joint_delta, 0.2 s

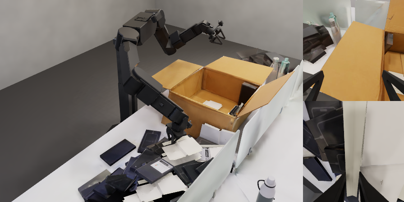R joints -75 59 113 -69 -71 42 57, 480 -451 156, -22 -8 -97, 83 -55 -14, 21. L joints 8 -37 24 110 43 -6 -71, 543 443 387, 85 0 -53, -1 -100 -1, 99. Torso joints 20. Base. Camera 839 -1622 1249, -31 76 -56, 93 38 0

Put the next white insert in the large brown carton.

R472535491393500436535495 B500500500
